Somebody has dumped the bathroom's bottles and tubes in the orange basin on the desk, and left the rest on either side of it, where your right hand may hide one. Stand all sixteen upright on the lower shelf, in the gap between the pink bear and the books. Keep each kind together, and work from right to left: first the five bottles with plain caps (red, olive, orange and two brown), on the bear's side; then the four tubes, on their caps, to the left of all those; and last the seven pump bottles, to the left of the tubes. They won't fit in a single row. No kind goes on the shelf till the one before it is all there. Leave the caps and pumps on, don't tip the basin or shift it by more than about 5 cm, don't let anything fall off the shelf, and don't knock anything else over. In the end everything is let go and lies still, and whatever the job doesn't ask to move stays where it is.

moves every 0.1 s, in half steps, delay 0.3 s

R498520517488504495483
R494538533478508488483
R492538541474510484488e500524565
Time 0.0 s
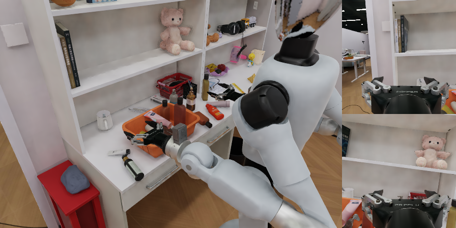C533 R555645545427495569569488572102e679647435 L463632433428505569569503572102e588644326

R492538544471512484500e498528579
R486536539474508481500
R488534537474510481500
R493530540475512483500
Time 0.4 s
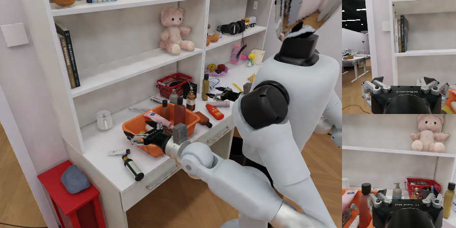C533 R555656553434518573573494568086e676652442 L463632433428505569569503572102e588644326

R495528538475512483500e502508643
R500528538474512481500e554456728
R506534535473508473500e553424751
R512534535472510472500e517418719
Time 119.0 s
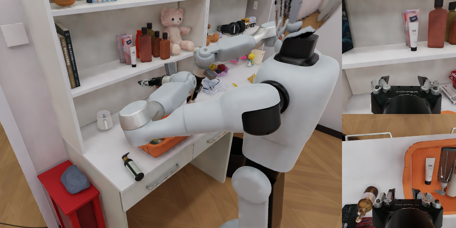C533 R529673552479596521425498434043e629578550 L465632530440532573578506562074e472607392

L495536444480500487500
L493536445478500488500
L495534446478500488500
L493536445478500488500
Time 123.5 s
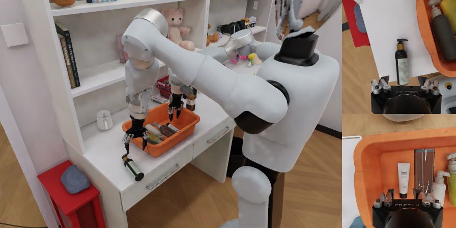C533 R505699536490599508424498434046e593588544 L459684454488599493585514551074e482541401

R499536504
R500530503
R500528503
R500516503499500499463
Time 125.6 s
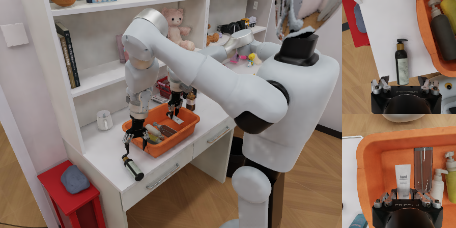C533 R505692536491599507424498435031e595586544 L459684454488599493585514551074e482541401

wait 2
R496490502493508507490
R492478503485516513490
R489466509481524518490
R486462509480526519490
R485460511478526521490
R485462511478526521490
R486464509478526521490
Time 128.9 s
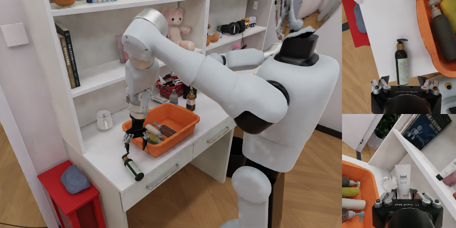C533 R487638551404529502483439578031e649602545 L459684454488599493585514551074e482541401

R489458506477524519490
R487458505477524519490
R486458506478524518490e484536494
R485458505478524518490e478540494
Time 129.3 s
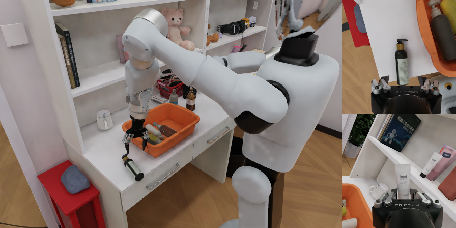C533 R485629554403517516506453588031e649606544 L459684454488599493585514551074e482541401

R486458506477524519490
R485458508478524518490
R483458509477524517490
R479458511475524518490
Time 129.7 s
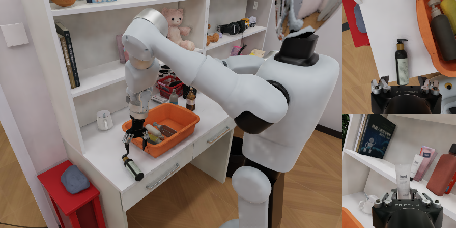C533 R483621557406509532528470591031e645612543 L459684454488599493585514551074e482541401

R477458514477524519490
R466462520478524518490
R459466530477526517490
R448480536485516511490e420536484
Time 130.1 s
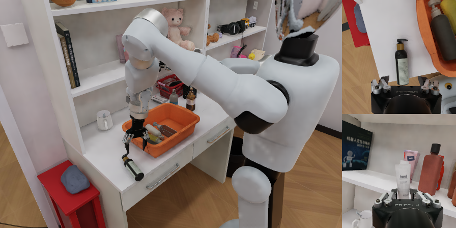C533 R480613560412504548548490587031e635618542 L459684454488599493585514551074e482541401

R441490541495506506490e434524486
R454504545496506502490
R461508537
R463504529
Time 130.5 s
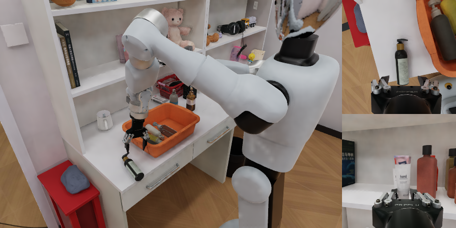C533 R470609567418503557557503582031e622624540 L459684454488599493585514551074e482541401

R471504525
R475504518
R478504515
R482506514
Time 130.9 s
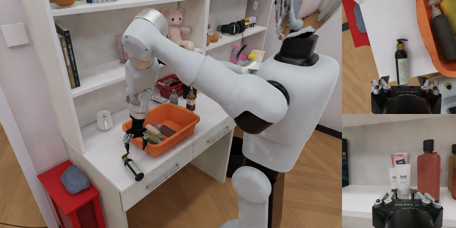C533 R463611572419504558559504581031e615625539 L459684454488599493585514551074e482541401

R490502508
R492502506
R490504505
R492508506
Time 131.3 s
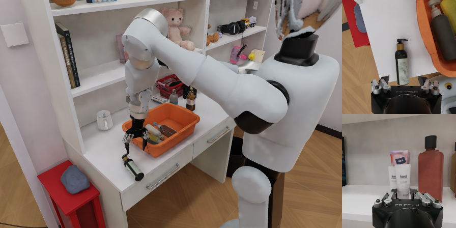C533 R460612575419504559559504581031e612625538 L459684454488599493585514551074e482541401

R494508503
R496510502
R497508500
R497506500
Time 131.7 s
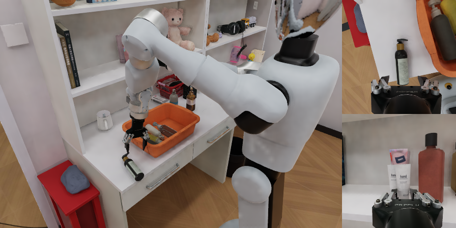C533 R459614576419504559559504581031e611625538 L459684454488599493585514551074e482541401

R499506499
R499506499
R499506499
R499506499
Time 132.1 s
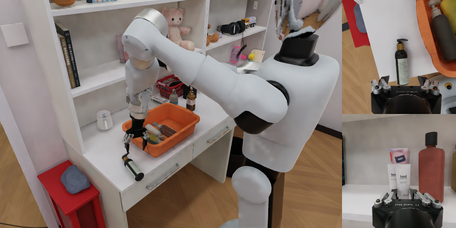C533 R459614576419503559559504581031e611626538 L459684454488599493585514551074e481542401

R500506500
R500506500
R500504500
R500504500
R500504500
R500504500
R500504500
L494530500500492500500
L489560498500484500500
L488562489499486499500
L487560491500494500500
L487564496e490544523
L494564492e490542523
L493552493
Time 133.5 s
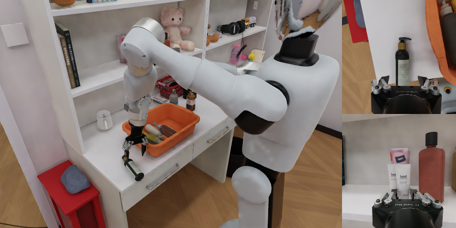C533 R459614576419503559559504581031e611626538 L457695453488599493581514557074e479549405

L493540496
L496534496
L494528497
L496528496
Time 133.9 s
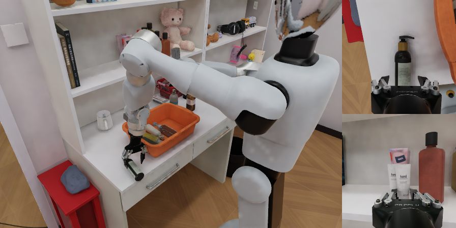C533 R459614576419503559559504581031e611626538 L456707452489599493581513558074e477556408

L497516497500498500460
L500506497500498500460
L499500501500500500460
L500500500500500500478
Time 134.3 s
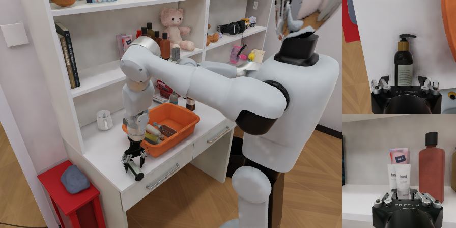C533 R459614576419503559559504581031e611626538 L455711452489599493580513558065e476560409

L500500500500500500483
L500500500500500500483
L501500499500500500483
L501490499
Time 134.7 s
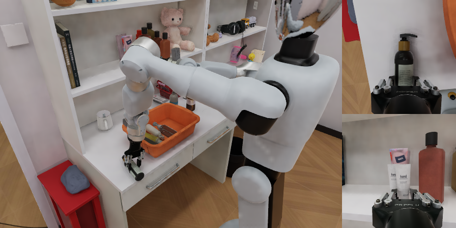C533 R459614576419503559559504581031e611626538 L455711452489599493580513558041e476560409

L501478499
L500456500
L501440501
L501422501
L504412501
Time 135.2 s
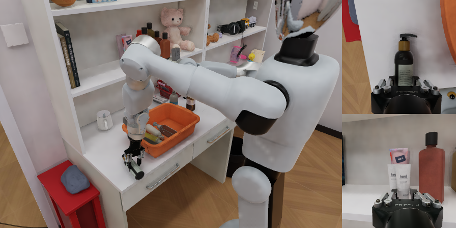C533 R459614576419503559559504581031e611626538 L455707452489599493580513558041e477556408

L503446500
L501484499
L505502494
L501502496
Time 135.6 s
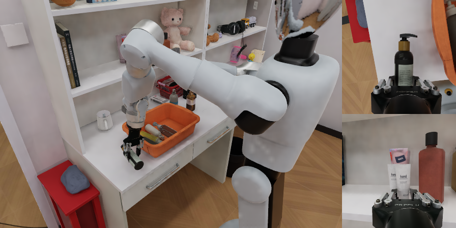C533 R459614576419503559559504581031e611626538 L455692453488599494580513558041e479547404

hold
hold
hold
hold
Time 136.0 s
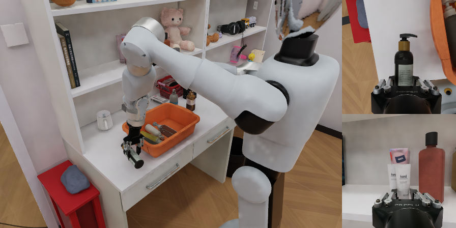C533 R459614576419503559559504581031e611626538 L456693452489599493580513558041e480545403

hold
R500504500500500500526 L497478521510502507490
R500504500500500500526 L493456543520502513490
R500500500500500500522 L497462536516502509490
R516486488501498501507 L502464534515502508490
R534484477 L496454543520502513490
R541490475 L495446550523502513490
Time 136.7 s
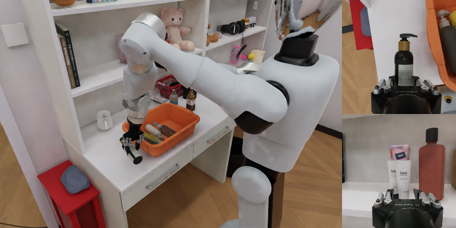C533 R459617576419504559559504581055e612626538 L454687458483598502580513559041e481542399

R548496465499500501500 L501452544522502512490
R555498458497500500500 L496450545523502513490
R559500453497500497500 L498448547523504513490e494496456
R548514457490498491528e536516493 L498446547522504515490e491504454
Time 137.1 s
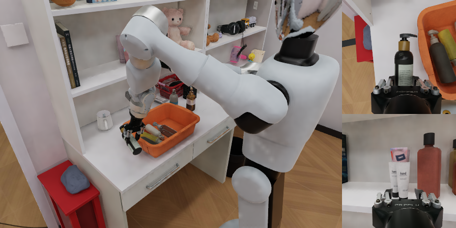C533 R466615571419504559559504581056e618627538 L453678466474595517579511560041e481538393

R538530459482498487528e525516490 L500444551523502513490
R532530467482498487519 L501446550523502513490
R527530470484498485505 L498446547523502513490
R526534475482500484500 L498446547523502513490
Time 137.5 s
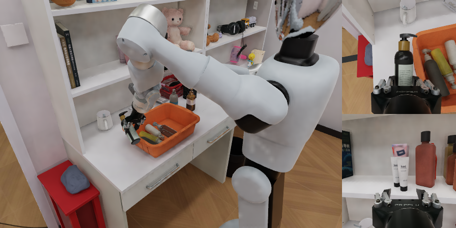C533 R476620562419515557559507581079e624629538 L452667476465588533579509560041e481537386

R521532474482498487500 L498446547523502513490e495508476
R519532474482498487500 L498446547523502513490e492512476
R522538476482500484500 L499444548523502513490
R519532476484500485500 L499446545523502513490
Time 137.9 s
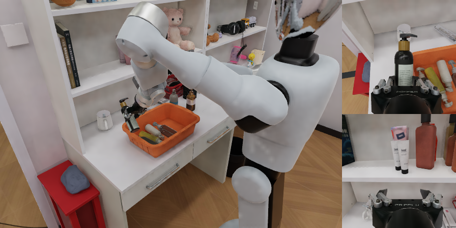C533 R481629556421532553558511581084e626630537 L450656485457577547579508561041e481536382

R517532475481498485500e499478513 L496446545523502513490
R517536475481498485500e499470518 L496444545523502513490
R518530486487500485500 L498446544522502515490e490516496
R516536482484500485500 L496446545522502515490e489520498
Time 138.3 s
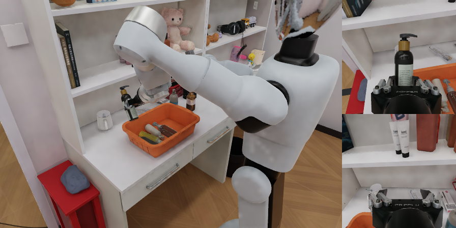C533 R485639549426549546559515579084e626629537 L449646494451564559579505561041e480538380

R516538479482500484500 L497444548525502512490
R516534482484500485500e495466517 L496444545525502512490
R513532482484500485500e495458523 L492444544523502513490
R518536489484500482500 L491442549523502513490
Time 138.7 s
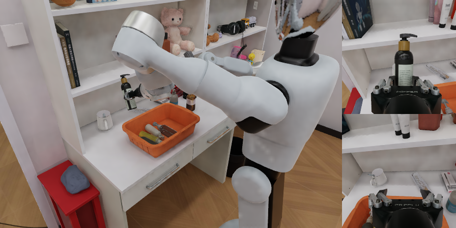C533 R489648545433563538560518578084e625625539 L448635503446548569580503560041e479540380

R515536487482500484500 L491442549523502513490
R515536484484500485500 L490444550522502515490e490524520
R515536484484500485500e492464517 L487444550523500513490e485532519
R515536484482500484500e492454520 L484442550525500512490
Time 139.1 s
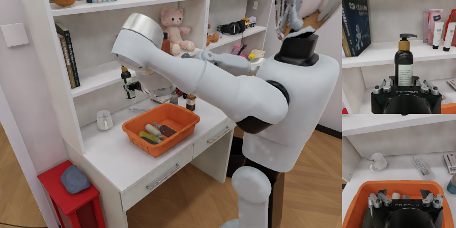C533 R493657539441576527562521576084e624621542 L447624512444531577581500559041e477543384

R518534492485500484500 L481444553523502513490
R516536488485500484500 L480446558523502513490
R515536484485500484500e486472509 L476448556522500512490e481554524
R508522491490502491500e491462513 L482462540515500508490e479554505
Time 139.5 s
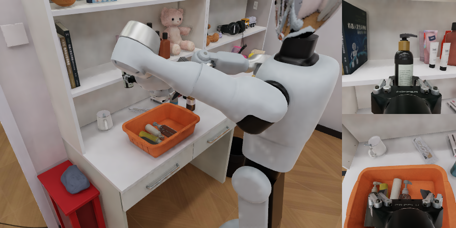C533 R496665534450585516564524573084e622616544 L445613522443513581582498558041e475549388

R510520498492502490500 L468480538509498502490
R517530491487500485500 L460484553
R515538484484500485500 L455482564504498504490e493544531
R508522494490502491500e490474508 L467482543504498504490e491544516
